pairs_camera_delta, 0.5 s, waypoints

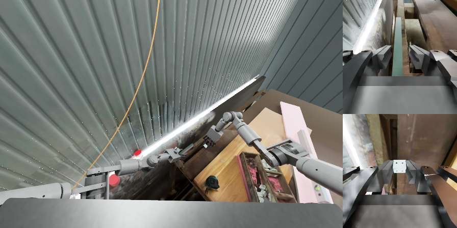R 294 259 976, -17 70 69, 65 61 -45, 27. L 98 322 972, 59 14 79, 63 53 -57, 40. Base. Camera 907, 1 -72 -69

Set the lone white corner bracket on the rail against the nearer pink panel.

R: position x=-65 y=-34 z=+44 rotation rx=+3.6 ry=+4.9 rz=-1.5 grip=-11 | L: position x=+0 y=+0 z=+0 rotation rx=+0.0 ry=+0.0 rz=-0.1 grip=+1 | base forward=+0 left=+0 turn_left=+0.0
